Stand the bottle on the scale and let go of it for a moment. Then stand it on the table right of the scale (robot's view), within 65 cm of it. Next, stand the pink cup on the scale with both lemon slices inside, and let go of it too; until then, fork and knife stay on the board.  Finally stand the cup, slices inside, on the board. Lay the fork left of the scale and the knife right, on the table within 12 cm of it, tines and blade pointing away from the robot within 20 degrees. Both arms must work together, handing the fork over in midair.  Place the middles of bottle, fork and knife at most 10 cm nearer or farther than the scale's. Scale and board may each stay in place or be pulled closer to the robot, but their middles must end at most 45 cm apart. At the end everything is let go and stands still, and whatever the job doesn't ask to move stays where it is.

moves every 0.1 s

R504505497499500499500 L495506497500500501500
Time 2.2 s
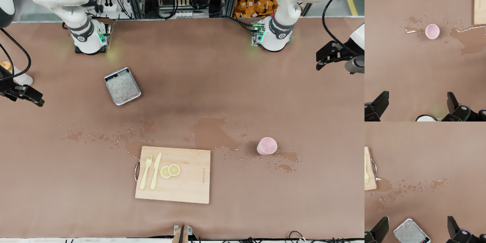C570 R376656323501600499402501521085e365595442 L606640338502600506401501516085e624593448

R508509494497499498500 L490511495499499503500
R516518487496499497500 L481522490499499504500
R522525483496498496500 L472530487498499505500
R526528482496498496500 L468535486499498505500
R529530481496498495500 L465537486499498505500
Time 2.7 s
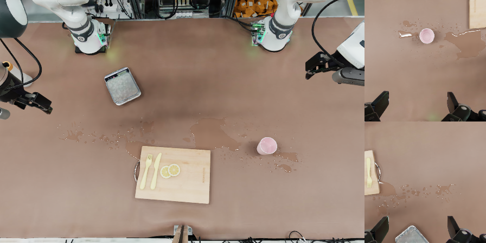C570 R380662318502600495402503519085e365595441 L601647334499600505401498516085e623594447

R530530480496499495500 L465537486499498505500
R530529480496499494500 L466535485498498506500
R530528480496500494500 L466535486498497506500
R531528480496500494500 L466534486498497506500
R530528480496500495500 L467534487498497505500
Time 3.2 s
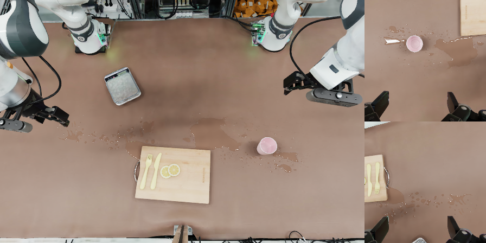C570 R390674310506599489402508516085e366597436 L588662327493600503401493515085e621595442

R531528480496500495500 L466534486498498505500
R531528480496500494500 L466534486499498506500
R531528480496500494500 L466534486499498506500
R530528480496500494500 L466534485499497506500
R530528479496500494500 L466534485498497505500
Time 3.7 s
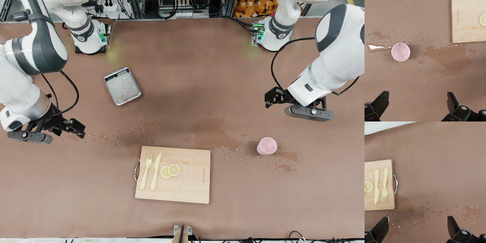C570 R399684303510598484402512513085e368600430 L578674322488599501402488514085e619597437

R530528479496500494500 L466534485498497505500
R531528479496499494500 L465534485498498506500
R531528479496499494500 L465534485499498506500
R531527479496499494500 L466533485499498506500
R531527478496499494500 L466533485499498506500
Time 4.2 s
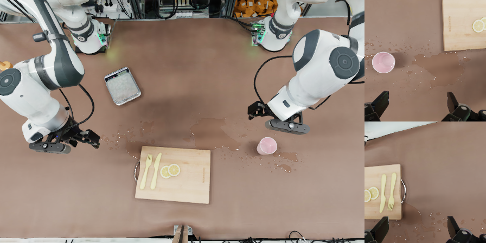C570 R409697295515597479402517509085e370604422 L565689316482598499402482514085e616600429

R531526477496499494500 L466533484498497506500
R531526476496499494500 L466532484498497506500
R532525474496498494500 L465532483499497505500
R533525472496498493500 L465532483499498505500
R533525471496498493500 L464531482499498506500
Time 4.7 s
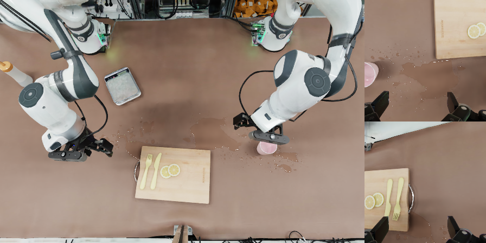C570 R419709289519595474403522506085e373610415 L554702311477597497403478513085e613605421

R533525471496498493500 L463531480498498506500
R532526470496497494500 L463531479498498506500
R532525471496497494500 L464531479499498506500
R533525470495496494500 L463531478499498506500
R533525470495496494500 L463531477499498506500
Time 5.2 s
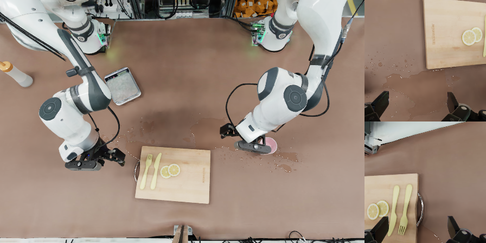C570 R427719282523593471403526504085e375618407 L544714307473596495404474513085e609611413

R533525470495496494500 L462531477498498506500
R533526470495496494500 L462531477498498507500
R533526469495496494500 L461531478499498507500
R532526469495496494500 L462531478499498507500
R532526469495496494500 L463531477499498506500
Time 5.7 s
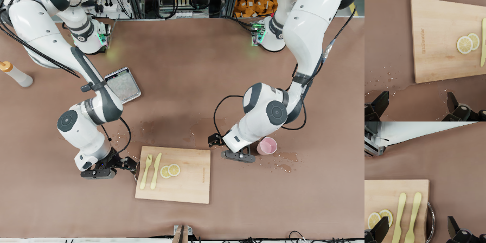C570 R438731274529590467405530499085e379630398 L532728300467594493406468513085e604622404

R532527469495496494500 L462531476498498506500
R531527469495496493500 L462531477498498507500
R527528472496496494500 L466532479498498506500
R522526476496497495500 L472531482499498505500
R518523479497498496500 L478527485499498504500
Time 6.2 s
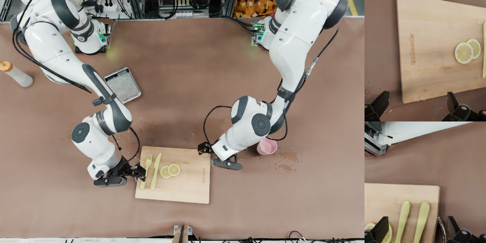C570 R445742268533588465406533495085e382642392 L522741296464593491407465513085e599633397

R515518482497498496500 L482521487499498504500
R514513485498498496500 L484515489499499504500
R512507487498498497500 L487509491499499504500
R509505489498499497500 L489507492500499503500
R508503490498499497500 L491505494
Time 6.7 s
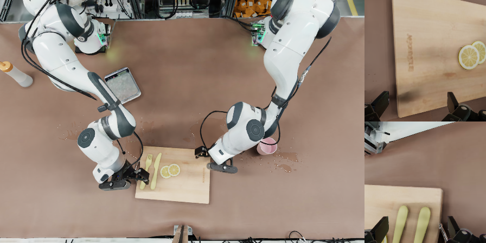C570 R448749266534587464406534494085e383650390 L519749293462592491408463512085e597641394

R507504492498499497500 L492506495
R507504492498499498500 L492506496
R507505493498498498500 L493507496
R507505493498498498500 L493506496
R506502492498498498500 L493504496
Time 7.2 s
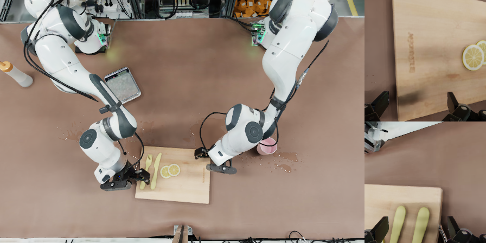C570 R448752265534587464406534494085e384652389 L519752293462592491408463512085e597643393

R506500492498499498500 L493501496
R505497492 L493498496
R506496493 L493497496
R505496493 L493497496
R505497494 L494498497
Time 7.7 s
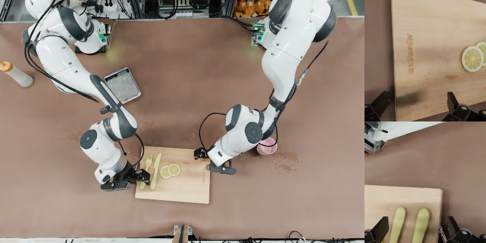C570 R448752265535586463406535493085e384653389 L518752292461592491408462511085e597644393

R505498495 L496500498
R504499496 L498501498
R503500498 L499501499
R502500499
hold
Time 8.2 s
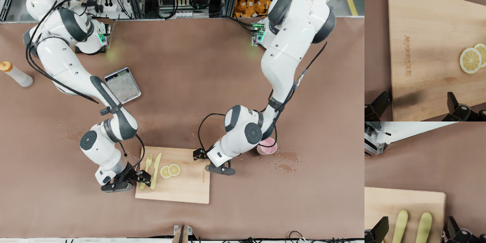C570 R450752263536585462407536492085e384655389 L517752292460591490408461511085e596645393

hold
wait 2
R501506501 L501505500
R503512501499499500500 L501512500
R504516500 L501516499
R504518500 L501519499
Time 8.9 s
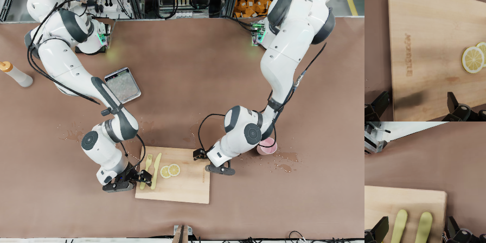C570 R450754264537585462407536491085e384656388 L517755292461591491408462512085e596646392

R504517499 L499518498
R504515498 L497515497
R507510498 L494510497
R508505499 L491505497
R510502499 L490502497
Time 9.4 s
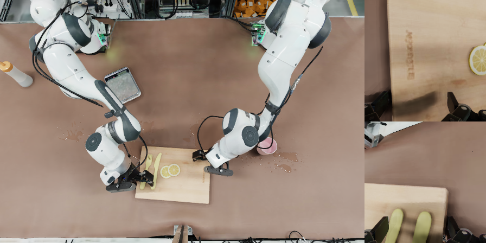C570 R452759264537585462407536491085e385660388 L516759292460591491409461512085e595650391

R510500500 L490500498
R510500500 L490500498
R512500500 L487500498
R515498501 L485499498
R517497502 L482497498
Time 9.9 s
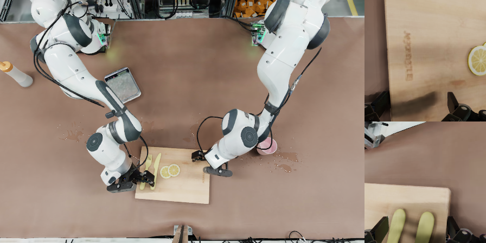C570 R452759263537585462407536491085e386661388 L516759291460591491409461512085e595651391

R520494503 L480494498
R522491504 L478490497
R525487506 L476487497
R527484507 L474483497
R530481508 L472480496
